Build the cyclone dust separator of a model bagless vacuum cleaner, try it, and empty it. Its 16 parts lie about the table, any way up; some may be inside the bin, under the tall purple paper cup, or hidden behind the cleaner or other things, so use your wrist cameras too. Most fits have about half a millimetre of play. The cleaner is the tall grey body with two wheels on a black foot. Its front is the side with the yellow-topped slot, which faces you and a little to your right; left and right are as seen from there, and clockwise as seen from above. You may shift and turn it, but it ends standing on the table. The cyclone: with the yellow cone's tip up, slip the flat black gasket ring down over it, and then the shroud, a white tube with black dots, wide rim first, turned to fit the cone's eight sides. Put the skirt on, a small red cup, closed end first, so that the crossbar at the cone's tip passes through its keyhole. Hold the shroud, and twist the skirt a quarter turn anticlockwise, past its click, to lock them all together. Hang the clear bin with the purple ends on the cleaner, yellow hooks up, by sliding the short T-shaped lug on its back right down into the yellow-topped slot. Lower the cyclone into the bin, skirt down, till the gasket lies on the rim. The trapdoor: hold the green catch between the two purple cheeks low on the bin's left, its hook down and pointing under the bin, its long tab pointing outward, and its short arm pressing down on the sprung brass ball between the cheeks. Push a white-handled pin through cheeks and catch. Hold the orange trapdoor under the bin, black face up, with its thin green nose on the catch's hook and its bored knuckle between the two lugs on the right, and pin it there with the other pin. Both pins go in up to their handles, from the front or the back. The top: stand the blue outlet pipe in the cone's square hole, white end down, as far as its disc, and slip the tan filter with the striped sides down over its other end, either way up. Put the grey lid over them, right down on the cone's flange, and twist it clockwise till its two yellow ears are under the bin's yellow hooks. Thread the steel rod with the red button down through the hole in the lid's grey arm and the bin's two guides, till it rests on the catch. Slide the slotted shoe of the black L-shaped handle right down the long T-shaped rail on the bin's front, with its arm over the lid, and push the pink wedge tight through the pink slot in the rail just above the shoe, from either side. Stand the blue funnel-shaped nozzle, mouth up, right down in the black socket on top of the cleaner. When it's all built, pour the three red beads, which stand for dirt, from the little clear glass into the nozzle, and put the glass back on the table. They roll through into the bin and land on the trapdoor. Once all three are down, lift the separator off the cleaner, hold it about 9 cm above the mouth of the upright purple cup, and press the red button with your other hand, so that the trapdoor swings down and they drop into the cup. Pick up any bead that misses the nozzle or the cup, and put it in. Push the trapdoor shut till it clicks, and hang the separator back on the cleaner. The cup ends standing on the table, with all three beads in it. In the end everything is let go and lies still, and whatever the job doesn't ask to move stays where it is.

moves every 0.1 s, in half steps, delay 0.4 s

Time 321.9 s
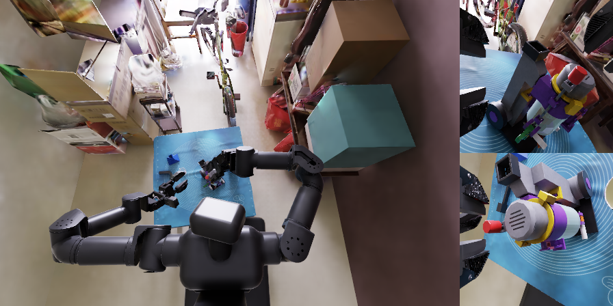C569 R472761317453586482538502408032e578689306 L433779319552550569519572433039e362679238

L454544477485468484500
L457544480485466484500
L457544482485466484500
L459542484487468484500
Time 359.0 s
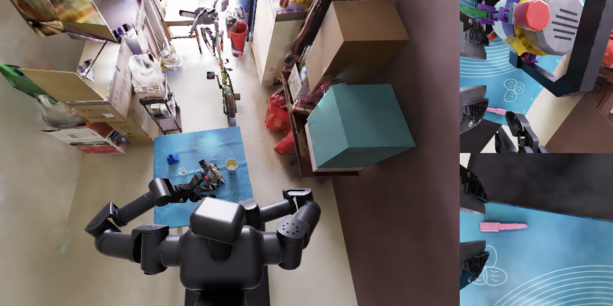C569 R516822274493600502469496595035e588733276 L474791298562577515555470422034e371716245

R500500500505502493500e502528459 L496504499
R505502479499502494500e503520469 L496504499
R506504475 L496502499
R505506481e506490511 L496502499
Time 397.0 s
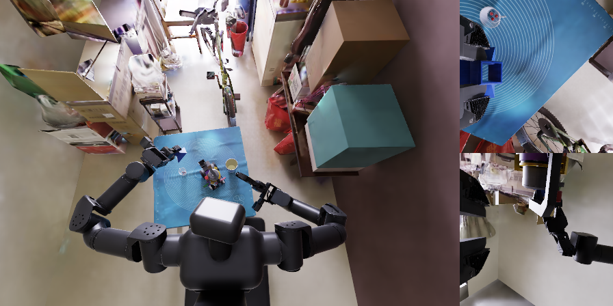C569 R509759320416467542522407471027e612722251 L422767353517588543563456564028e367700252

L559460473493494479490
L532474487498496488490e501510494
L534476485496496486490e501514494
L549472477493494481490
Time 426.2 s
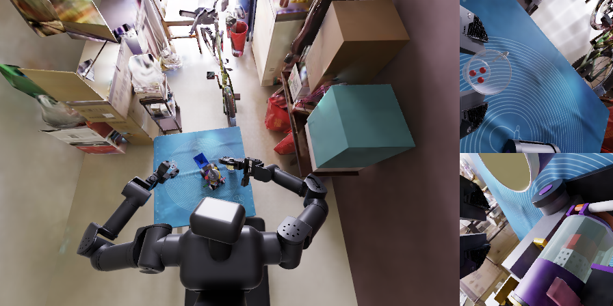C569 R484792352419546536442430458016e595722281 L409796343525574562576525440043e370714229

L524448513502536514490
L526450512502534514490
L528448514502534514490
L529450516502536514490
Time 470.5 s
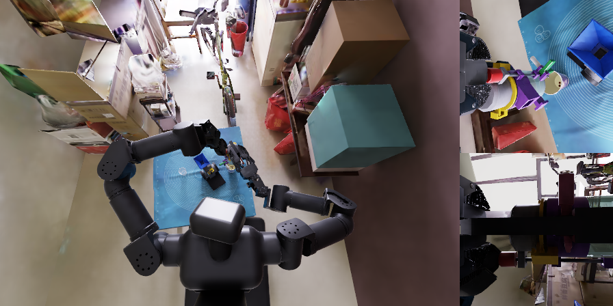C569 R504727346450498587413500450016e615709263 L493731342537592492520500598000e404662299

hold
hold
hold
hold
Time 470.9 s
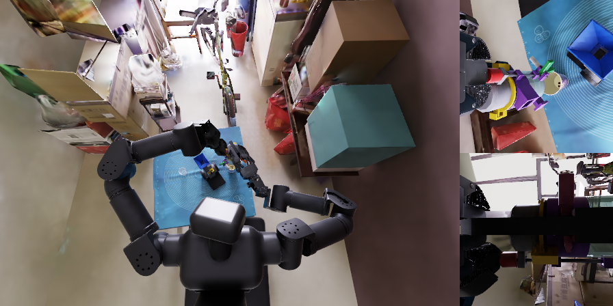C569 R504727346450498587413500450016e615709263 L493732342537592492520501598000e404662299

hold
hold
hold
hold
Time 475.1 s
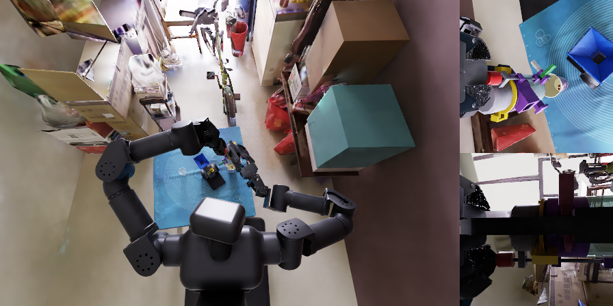C569 R504725347450496586413500450016e616708262 L491727341537592490519503598000e404660298

R530510473497478496490 L457442480484486488500
R532512473495478495490 L456446478482486487500
R530510469495474495490 L454446477479484483500
R523508478497482496490 L465460485484488488500
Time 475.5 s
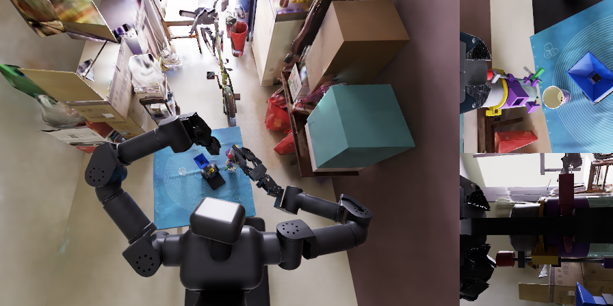C569 R510723339434496575425503434016e622697253 L484719337543589483513513598000e398658293

R519504481497482496490 L469466484484488488500
R516500469495472495490 L464466475477484483500
R516496469495468495490 L460474478473480482500
R512496472495468497490 L466482477473480482500
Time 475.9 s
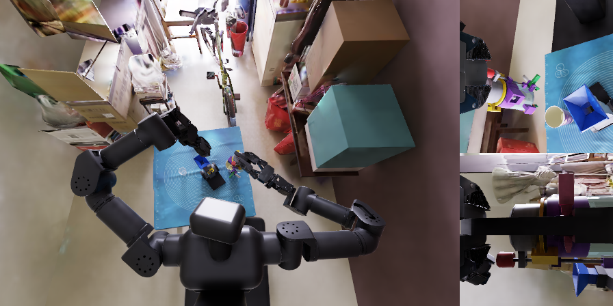C569 R513722332420498560439504420016e625689247 L475710332553581475505527596000e389659287

R506496471496468499490 L472492478473480482500
R504498473495470497490 L477500479473480482500
R500496474495470497490 L481510481471480482500
R496494474496468499490 L483514482471480482500
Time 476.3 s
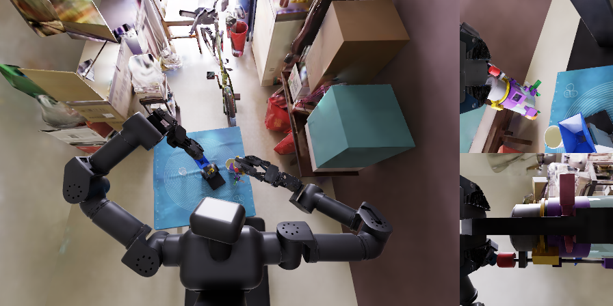C569 R514720324408500540460504408016e626685244 L467706326564570468497544590000e383662282

R492492475494468501490 L488522486473480482500
R489492477492470501490 L492528485473480482500
R483492478494468501490 L494534485471480482500
R479492479494468501490 L494536485471480482500
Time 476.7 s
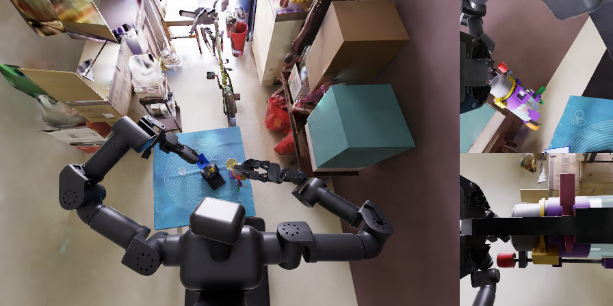C569 R513718316401502515485504401016e625685246 L463707321577553465492563578000e377668276

R471490484492468503490 L496538486471480482500
R465490485492468503490 L498542488473480482500
R456490488492468503490 L502546490473480482500
R452488491492468503490 L504550489471480482500
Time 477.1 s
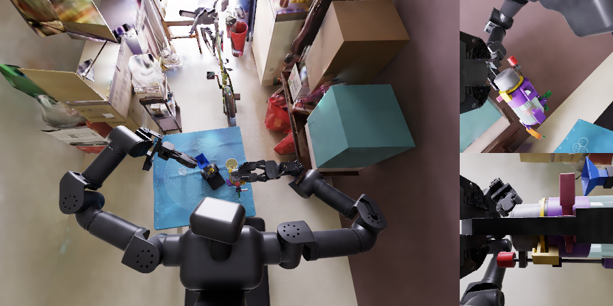C569 R509715308401502488512502401016e623690253 L461713317587536467491579561000e372675271

R450488493493470505490 L511554492471482484500
R449490497495474505490 L515560494471480484500
R472498502494488501490 L522562499471480484500
R493504507494498499490 L524566500471480484500
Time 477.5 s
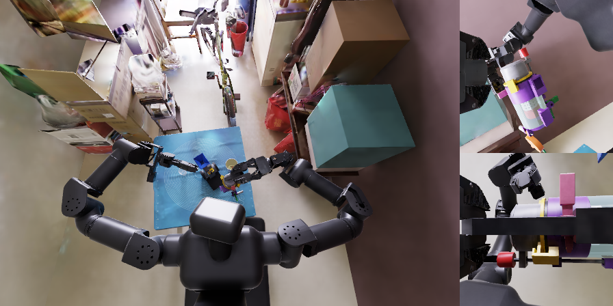C569 R501712303407499463537501407016e618698265 L461722314595518474495591542000e369683266

R503508508491502497490 L516542502482488490500e506536501
R503506506494502499490 L521540503484490490500e509538503
R503504504494502499490 L530544514484486486500
R503504504494502499490 L529548508482488489500
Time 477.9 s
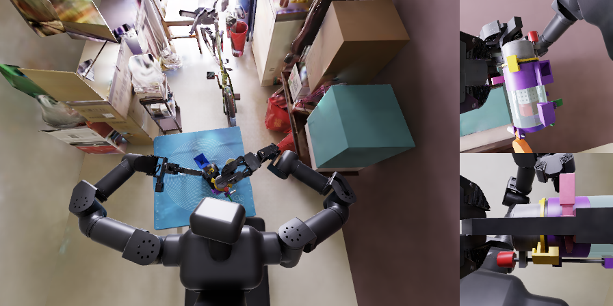C569 R493710301414497449551503414016e610703276 L465735313599502486501598522000e369690264

R501504504494502499490 L530548510482488490500
R501506504494502499490 L537550517482486489500
R501506504494502499490 L538554513482488489500
R503504504492500499490 L536548513484488490500
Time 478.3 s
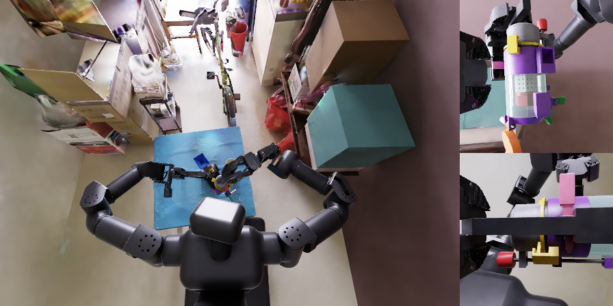C569 R493710302414497449551502414016e610703276 L470744313600493494508599508000e371698266

R503504504492500499490 L533540515489490494500
R501504504494502499490 L526532512491492493500
R501506504494502499490 L522524513493494495500
R501506504494502499490 L518520511493494497500
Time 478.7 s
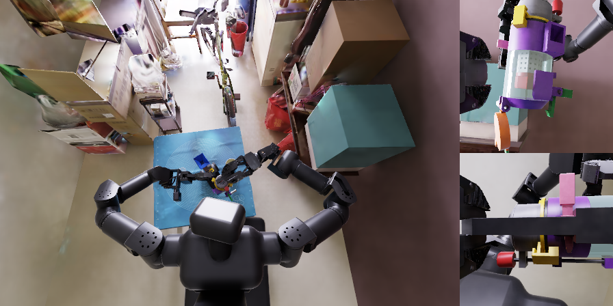C569 R493710302414498449551502414016e610703276 L477755315599485504515599496000e376706270

R503506504494502499490 L514514514495494497500e512524500
R503506504494502499490 L512512512e512522498
R503504504494502499490 L510508511500496498500
R501504504494502499490 L508504511
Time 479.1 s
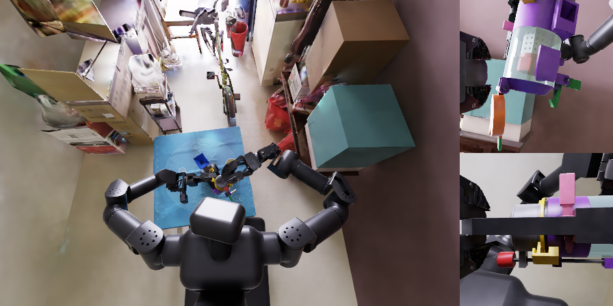C569 R493710302414497449551502414016e610703276 L482761316598481510520597489000e380712272

R501504504494502499490 L508504511500498498500
R503504504494502499490 L508502513
R502506502494500499490 L508504511500496498500
R501506504492502499490 L506502511
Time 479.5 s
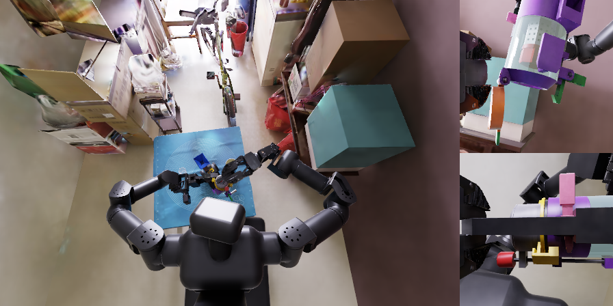C569 R493710302414498449551502414016e610703276 L485764317597480513521597487000e382715272

R501506504492502499490 L503500510
R501506504494502499490 L501498510
R503506504494502499490 L499496510
R503504504492502499490 L499496508
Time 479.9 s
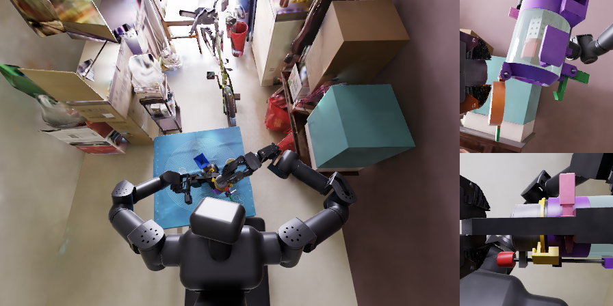C569 R493710302414498449551502414016e611703276 L486766318597480514522596485000e383717272

R503504504492502501490 L499496506
R501504504494500501490 L499496508
R501506504494500499490 L499496506
R503506504494502499490 L499496506
R503506504494502499490 L501494506
R503506504494502499490 L501494506
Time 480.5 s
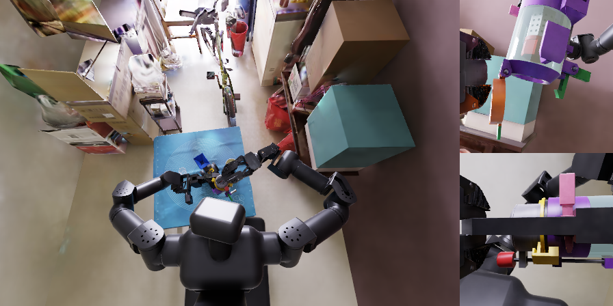C569 R493710302414497449551503414016e611703276 L486766318597480515522596486000e384717272

R501506504492502499490 L501496506
R501506504492502499490 L499496506
R501506504494502499490 L499496506
R500506502494502499490 L499496506
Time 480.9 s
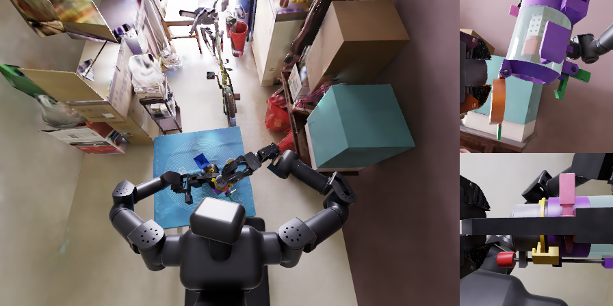C569 R493710302414497449551503414016e610703276 L486766318597480515522596486000e384717272

R502504502492502499490 L499496506
R502504502492502499490 L499496506
R503506504492502499490 L499496506
R501506504494500499490 L499498504
R501506504494500499490
R501506504494502499490
R503506506492502499490
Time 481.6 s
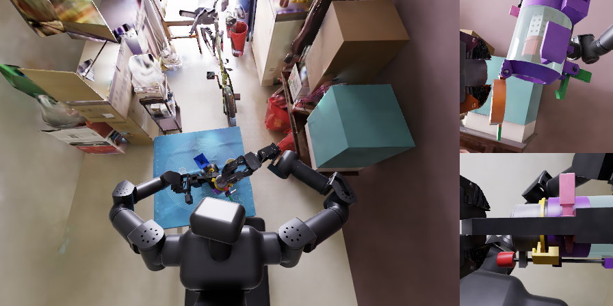C569 R493710302414497449551503414016e611703276 L486766318597479515523596486000e384717272

R503506504492502499490
R503506504494502499490
R503506504494502499490
R503506504492502499490
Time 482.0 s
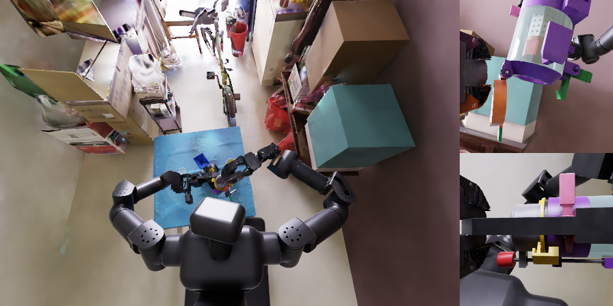C569 R493710302414497449551503414016e610703276 L486766319597479515523596486000e384718273

R503506504492502499490
R501506504492502499490
R501506504494502499490 L495512497489500492500
R503506504494502499490 L493522493480500485500
R502506502492502499490 L497532482475502483500
R502506502492502499490 L497530482475502483500
R501504504492502499490 L505524479474502486500
R501504504494502499490 L513518476472502486500
R501506504494500499490 L516518473476502487500
R503506504494500499490 L518522473482500490500
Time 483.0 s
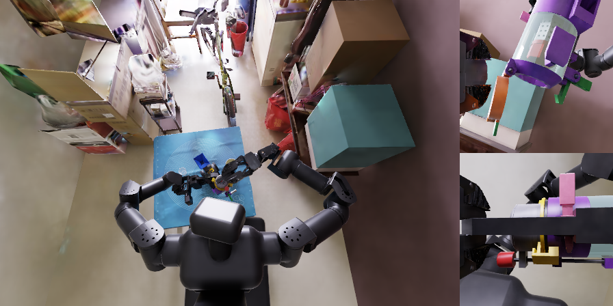C569 R493710302414497449551503414016e610703276 L485769318594471518533591475000e388722274

R503506504494502499490 L518522473487500492500
R503506504494502499490 L518522473487502494500
R501506504494502499490 L521522475487502494500
R501504504492502499490 L519520475487502492500
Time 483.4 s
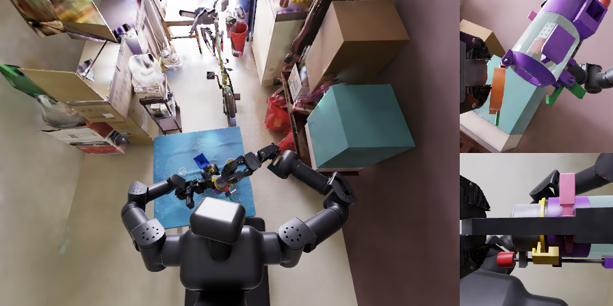C569 R493710302414497449551503414016e610703276 L486772314591466523541582460000e394727274

R501504504492502499490 L520514471484502490500e519530479
R501504504494502499490 L518508471482502490500e515528476
R501506504494502499490 L516498473478500487500
R501506504494502499490 L517488475473500484500
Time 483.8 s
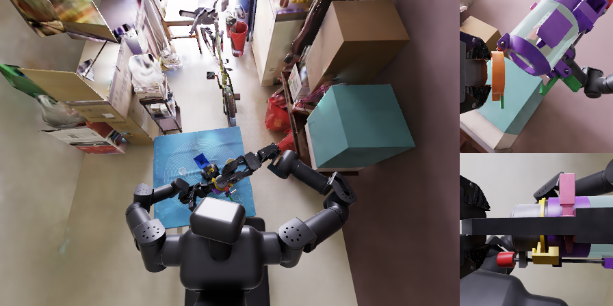C569 R493710302414497449551502414016e610703276 L490776311589463526545577454000e397732273

R503506504494502499490 L517486477478502487500
R503506504494502499490 L515488482482504490500
R503504504494502499490 L510488486484502490500
R501504504494502499490 L512490484486502490500
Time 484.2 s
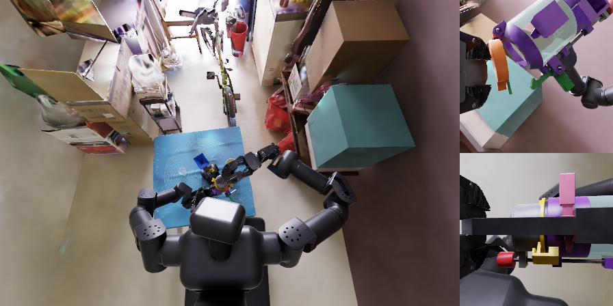C569 R493710302414497449551502414016e610703276 L492777306586460531551566445000e400736269

R501506504494502499490 L514488484487502492500
R501506506494502499490 L512486486487502492500
R501506506492502499490 L506486489491502493500
R503508506492502499490 L507488491497502496500e496504488
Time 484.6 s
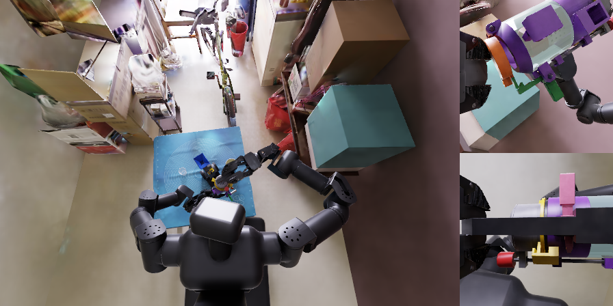C569 R493710302414497449551502414016e611703276 L494774304583458536555555437000e401737268

R503510506494502499490 L505488493
R501512506493502497490 L503486495
R501514506493502497490 L505488493
R503514506493502497490 L505490495
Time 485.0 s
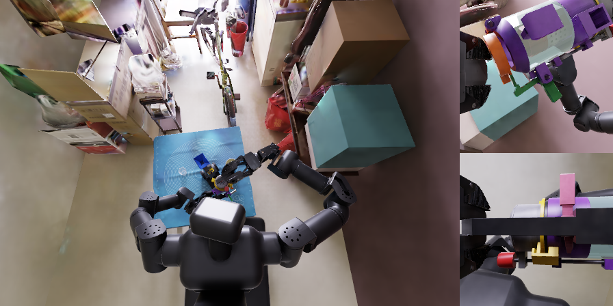C569 R493709301414497449551503414016e610703276 L496773303582458539556550434000e400738267

R503512506493502497490 L504492497
R503512506493502497490 L504492497
R503512506493502497490 L504492497
R503512506493502497490 L504492497
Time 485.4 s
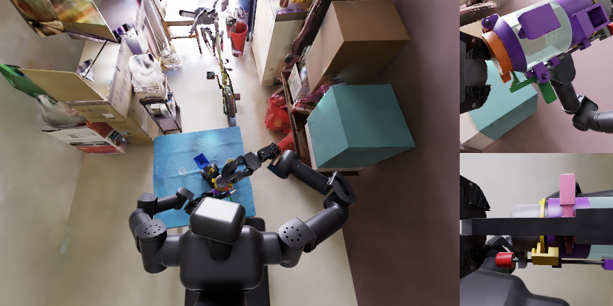C569 R493709301414497449551503414016e610703276 L496772302582458538556550434000e399738265

R503512506491502497490 L504494497
R501512506493502497490 L504494497
R500512502 L502494500
R500512502 L502494500
R500512502 L502494500
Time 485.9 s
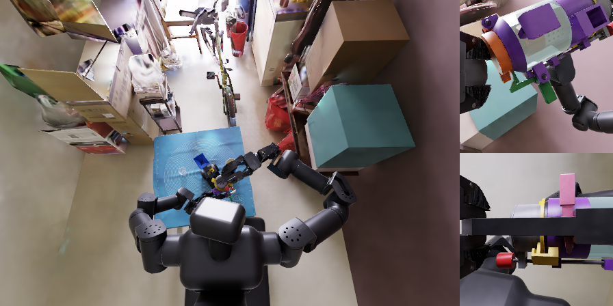C569 R493709302414496449551502414016e610703276 L496772302582458538556549434000e399738265

R500512502 L502494500
R500512502 L502494500
R500512502 L502496502
R500512502 L502496502
R500514502 L502496502
R500514502 L502496502
R500512502 L502496502
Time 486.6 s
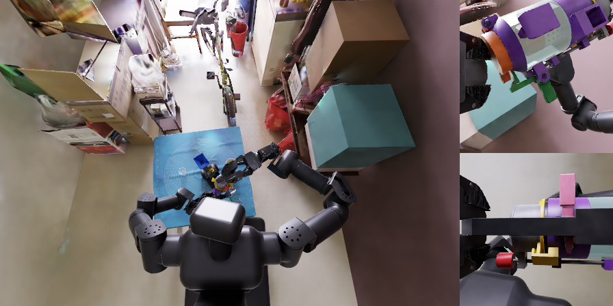C569 R493709302414496449551502414016e610703276 L496772302582458538556549433000e399738265

R500512502 L495512509511500506500
R500514502 L486526516524500513500
R502512502 L481532525531498518500
R502508502 L478534528530498522500
L476526528527498520500
L472518530525496521500
L470504531521496519500
L468492531518498515500
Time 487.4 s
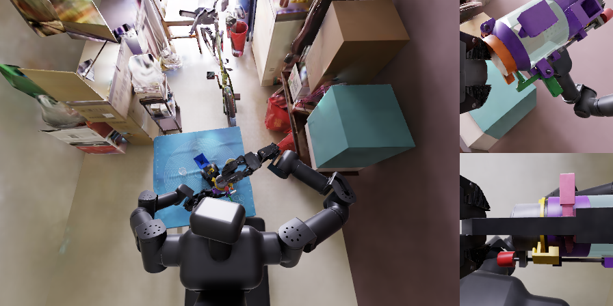C569 R493711302414497450550501414016e610703276 L494774304585458531552563442000e400737268

L466488531516498514500
L466488531516498514500
L477500520510498511500
L487510508505498507500e495500491
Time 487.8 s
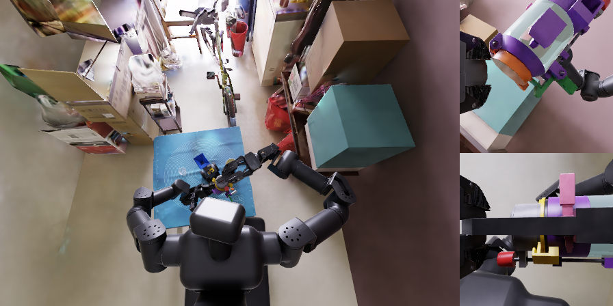C569 R493711302414497450550500414016e610703276 L491774310589462525545576454000e397733270

L492516499e499506490
L490518501
L490518499
L492518499
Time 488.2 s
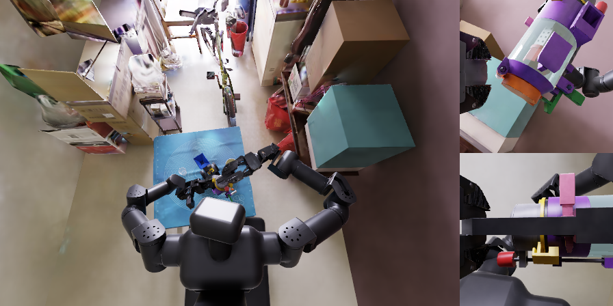C569 R493711302414496450550500414016e611703276 L487770315591464522542582461000e393729271

L492518499
L492518499
L492518499
L492518499
L492518499
L492518499
L492514501
L496510501
L498504500
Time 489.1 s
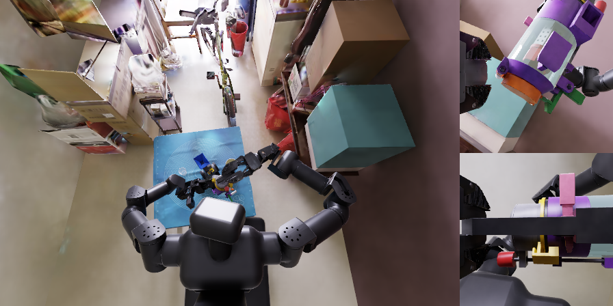C569 R493711302414496450550500414016e611703276 L487770315591465522541582461000e393729270

L498504498
L498504498
hold
hold
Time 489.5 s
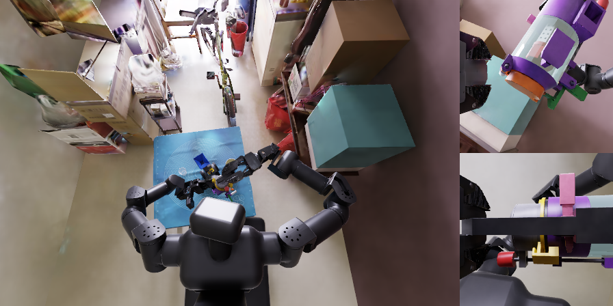C569 R493711302414496450550500414016e611703276 L486771315591466522540583461000e392729270

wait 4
L471500492496494511500
L443502486491488522500
L444500488492488517500
L447500494493488519514
L439504495490486526506
L453502499492490517500
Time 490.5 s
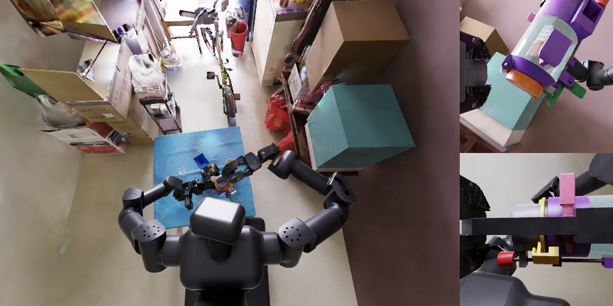C569 R493711302414496450550500414016e611703276 L483772313593472525536584460000e388727267

L458506502492490517508
L449514508489486524510
L433520514488482530514
L438520517488484530510
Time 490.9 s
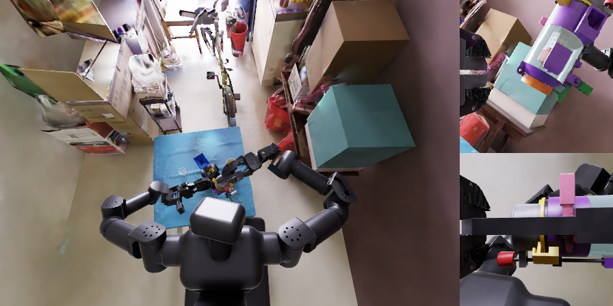C569 R493711302414496450550499414016e611703276 L471774312593489535526587458005e375716257

R495512505500516500490 L443520523488484528516
R489524510500530502490 L445520526488484528513
R489532506500534502490 L450522528488484530509
R486530502498534500490 L450522532490484530500
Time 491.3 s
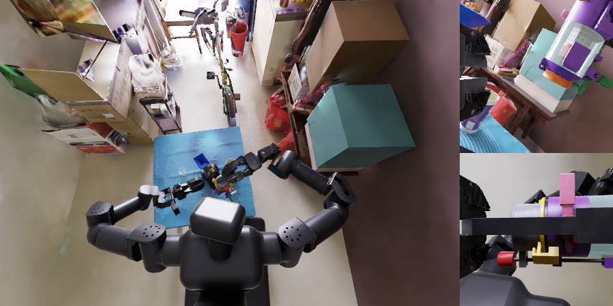C569 R493711302414496450550499414016e611703275 L460778313589509544514587453015e368707249

R486530502498534500490 L459522536490484528500
R484530502500532502490 L466524541490484530500
R482530503500532502490 L478524546490484530500
R482530505500534502490 L485524551490484528500
